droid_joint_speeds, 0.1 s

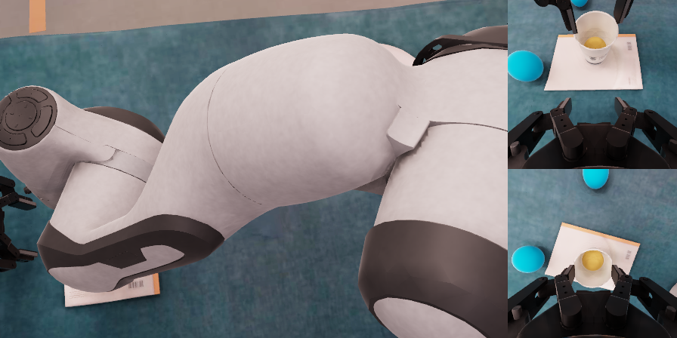R joints 29 17 27 -128 -13 143 95, 311 200 109, 0 0 -100, -97 -25 0, 58. L joints -8 -1 31 -160 -39 141 102, 317 319 65, 0 -44 -90, -100 1 0, 68. Camera 23 21 983, 35 -5 -94, -15 -99 0

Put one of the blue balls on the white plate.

[-0.11, -0.38, 0.08, -0.05, 0.29, -0.27, -0.26, 0.31, 0.00, 0.00, 0.00, 0.00, 0.00, 0.00, 0.00, 0.19]
